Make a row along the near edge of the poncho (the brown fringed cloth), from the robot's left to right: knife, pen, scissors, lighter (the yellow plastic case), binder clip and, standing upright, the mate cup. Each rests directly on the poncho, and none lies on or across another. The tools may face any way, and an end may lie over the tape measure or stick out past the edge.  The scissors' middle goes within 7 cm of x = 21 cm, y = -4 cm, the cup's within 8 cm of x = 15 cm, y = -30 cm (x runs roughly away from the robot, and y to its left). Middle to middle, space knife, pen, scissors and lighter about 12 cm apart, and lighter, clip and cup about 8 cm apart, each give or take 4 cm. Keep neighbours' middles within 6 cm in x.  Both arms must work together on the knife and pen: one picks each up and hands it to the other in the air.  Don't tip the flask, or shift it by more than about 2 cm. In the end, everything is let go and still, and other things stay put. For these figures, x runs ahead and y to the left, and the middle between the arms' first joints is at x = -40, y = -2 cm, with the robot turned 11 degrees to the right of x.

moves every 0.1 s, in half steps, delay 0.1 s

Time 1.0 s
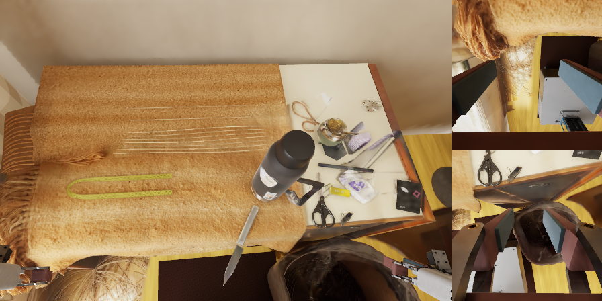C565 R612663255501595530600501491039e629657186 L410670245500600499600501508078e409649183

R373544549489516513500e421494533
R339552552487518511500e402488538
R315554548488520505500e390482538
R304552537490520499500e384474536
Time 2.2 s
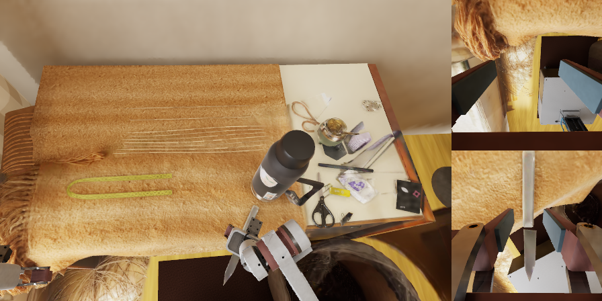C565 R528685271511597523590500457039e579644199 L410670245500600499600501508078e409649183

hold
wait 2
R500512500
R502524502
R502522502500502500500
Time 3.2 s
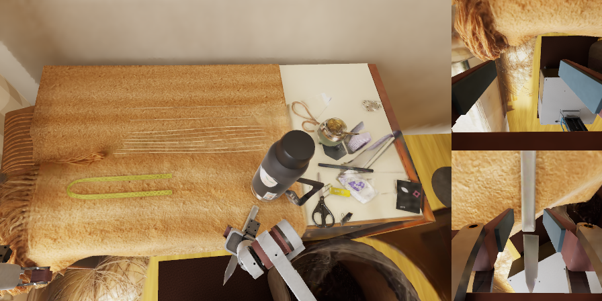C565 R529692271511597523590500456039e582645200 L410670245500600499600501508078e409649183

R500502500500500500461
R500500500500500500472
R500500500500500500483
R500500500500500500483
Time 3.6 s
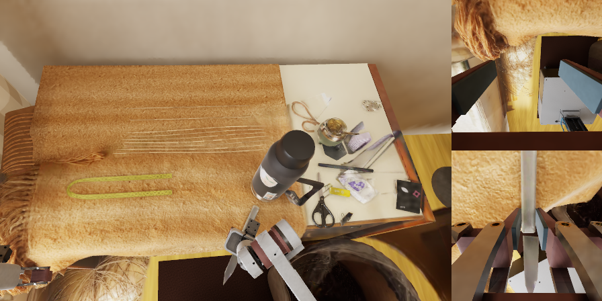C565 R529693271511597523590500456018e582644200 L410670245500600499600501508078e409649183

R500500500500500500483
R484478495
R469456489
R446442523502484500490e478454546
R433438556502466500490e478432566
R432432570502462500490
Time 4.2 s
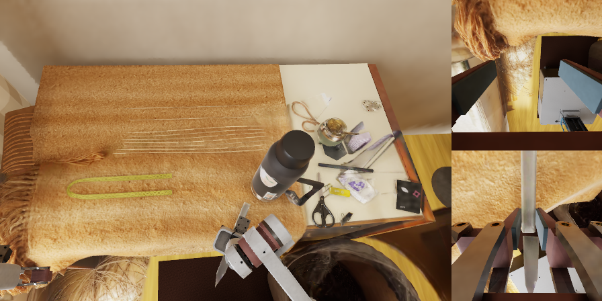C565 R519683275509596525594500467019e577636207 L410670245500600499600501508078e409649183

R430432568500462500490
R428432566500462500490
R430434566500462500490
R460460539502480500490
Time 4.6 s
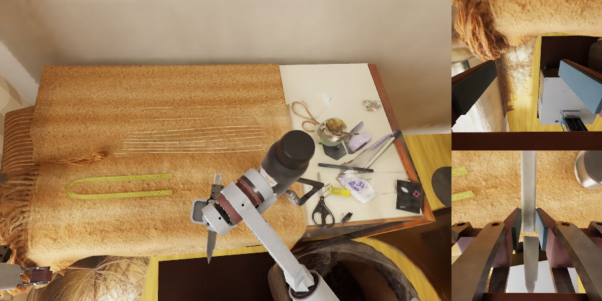C565 R506671287502597526600500493019e571623216 L410670245500600499600501508078e409649183

R489484511
hold
hold
hold
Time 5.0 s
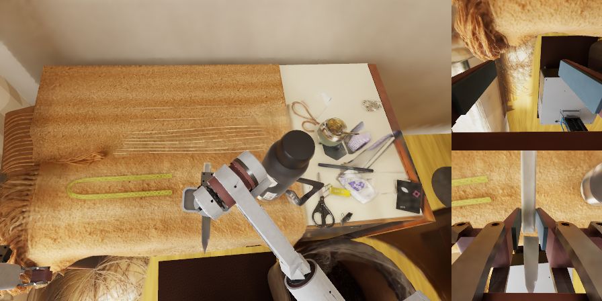C565 R502667291500596527600500498019e568616219 L410670245500600499600501508078e409649183

R498502498500494500490e504502500
R490508495500480500490e512506503
R479516488500462500490e520510506
R476524482500450500490e530516507
R472530473500440498490e534518507
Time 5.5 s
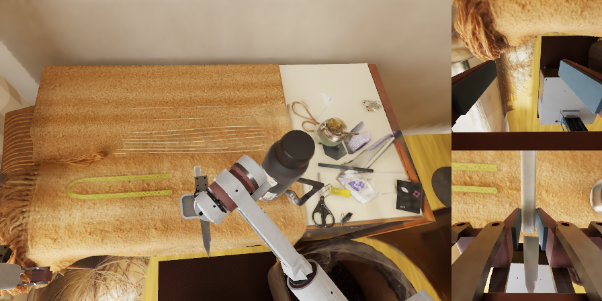C565 R498670288493596526597501524019e572618220 L410670245500600499600501508078e409649183

R473534463500436498490e537520507
R478536458500440500490e539520508
R484536458500446500490e538518505
R489532463500458500490e528514504
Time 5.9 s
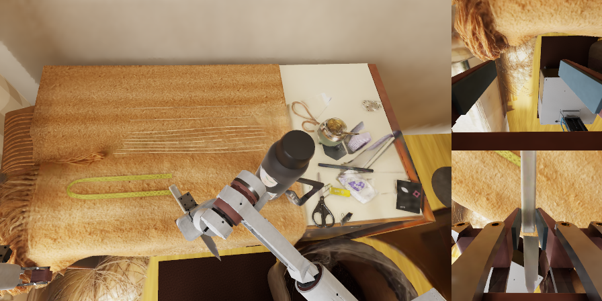C565 R492677279483596520576500565019e578622221 L410670245500600499600501508078e409649183

R494520475500474500490e518508502
R499508492500490500490e506502501
hold
hold
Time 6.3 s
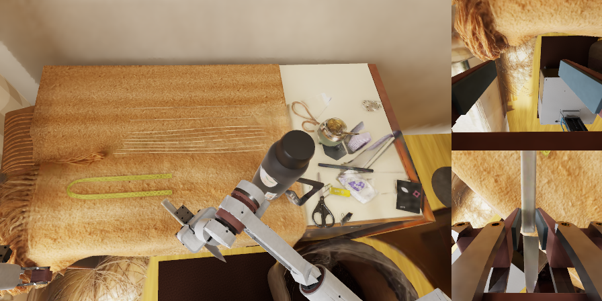C565 R491680276481596518569500573018e582624222 L410670245500600499600501508078e409649183

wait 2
L505500507e502498504
L522504522500492498500e511494513
L546508542498486496500e524488526
L571512560498482496500e535480539
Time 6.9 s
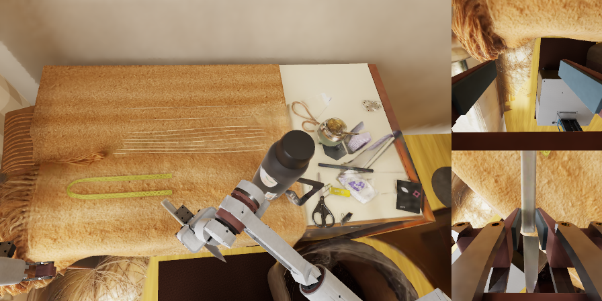C565 R491680276481596518568500573019e582624222 L413671248500600499599500513078e411648185

L592512574498476496500e544474548
L609510580498472496500e552466553
L621506583498470496500e557458557
L629506582498468498500e561452558
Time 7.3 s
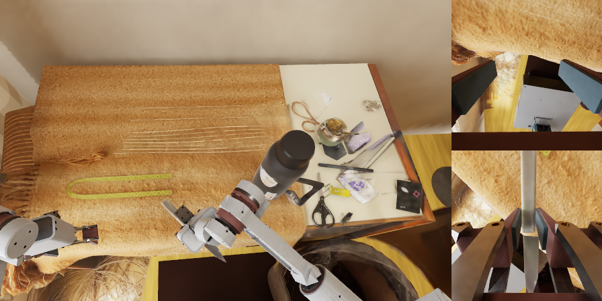C565 R491680276481596518568500573019e582624222 L433674264504600498594497533078e420642195

L632502574498468500500e563446556
L629498566498470502500e564444552
L619496559500470504500e562442548
L606494548502472504500e557446539
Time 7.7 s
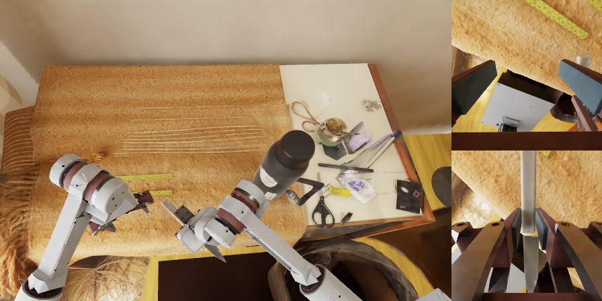C565 R491680276481596518568500573019e582624222 L460675279504600497583498556078e433631206

L591492538502474504500e550450530
L574494531502478504500e542456526
L554494521502484504500e533466517
L529496511502492504500e517480510
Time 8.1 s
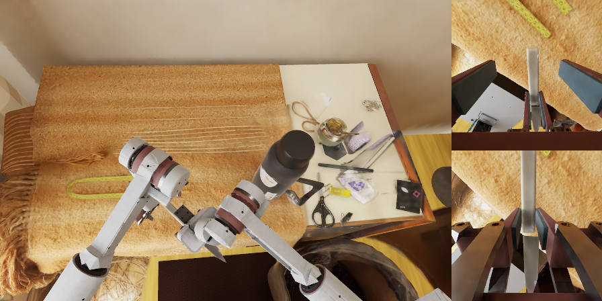C565 R491680276481596518568500573019e582624222 L479674287501600499570500571078e443622212

L512498505e506494503
hold
hold
hold
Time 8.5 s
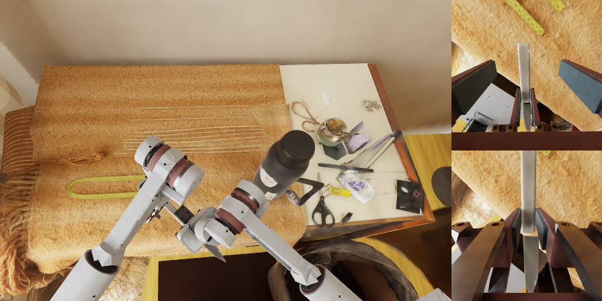C565 R491680276481596518568500573019e581623222 L480674288500600499570501572078e444620213

hold
R504474504
R507446509500502498490
R503460508
R500488504e496500498
Re497508494
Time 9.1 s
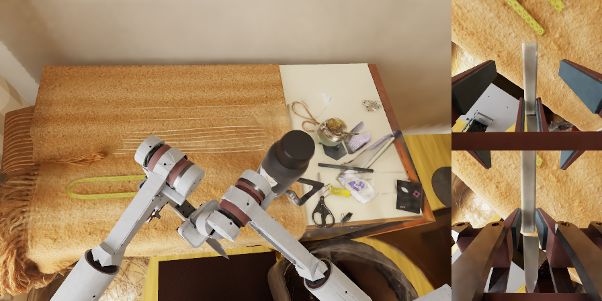C565 R493673278482597519569499572019e581620224 L480674288500600499570501572078e444620213

hold
hold
hold
L500498500500500500460
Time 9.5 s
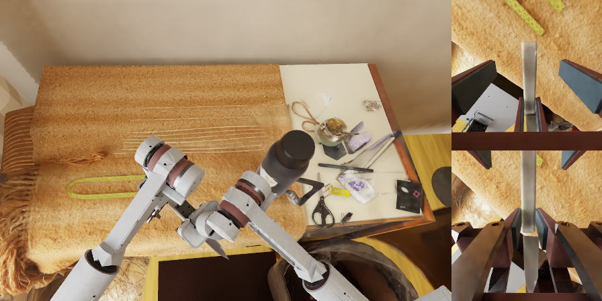C565 R492673278481597519569499572019e581621223 L480674288500600499570500572078e444620213

L500500500500500500460
L500500500500500500460
L500500500500500500460
L500500500500500500466
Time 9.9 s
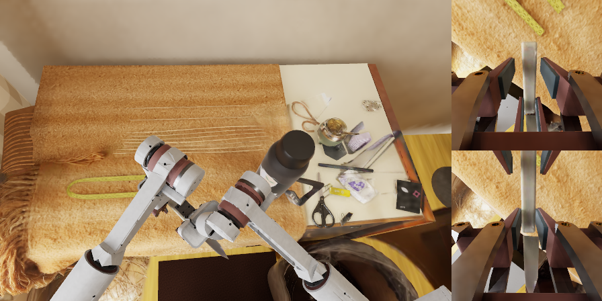C565 R492673278481597519569499572019e581621223 L480674288500600500570500572022e444620213

L500500500500500500479
L498500500500500500483
L500500500500500500483
L500500500500500500483
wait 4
R500500500500498500521
R500500500500498500521
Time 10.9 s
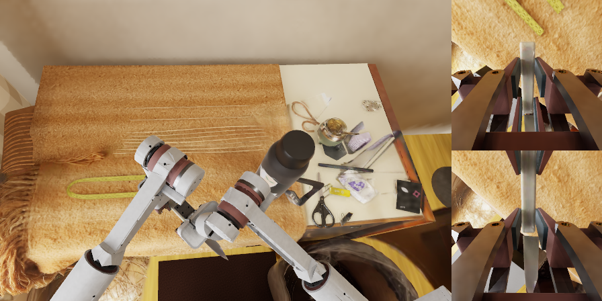C565 R492673277481597518569499573019e580621223 L480674288500600500569500572018e444620213

R502500500500500500518
hold
hold
hold
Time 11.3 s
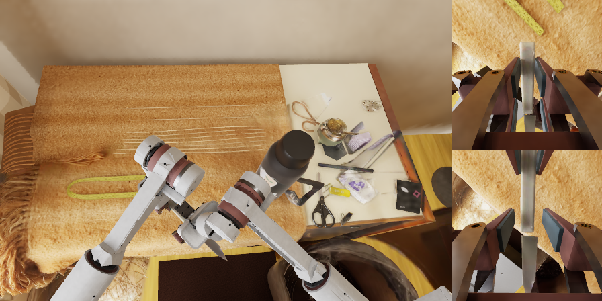C565 R492673277481597518568499573037e582621224 L480674288500600500569500572018e444620213

hold
R509476489
R520454480
R550444474502482498495
R581440471503466494495e554518507
R595438474503464492500e554516505
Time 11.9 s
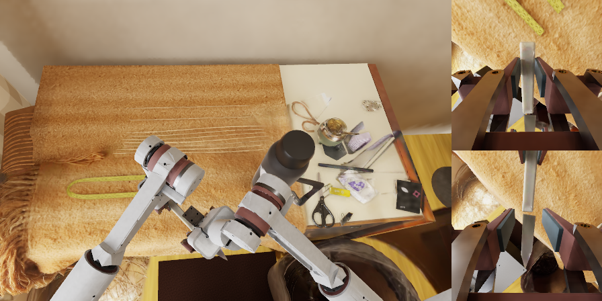C565 R503662272482597517558497581034e588622225 L480674288500600500569500572018e444620213

R589438470503464494500
R552464484502480496500
R516492499
hold
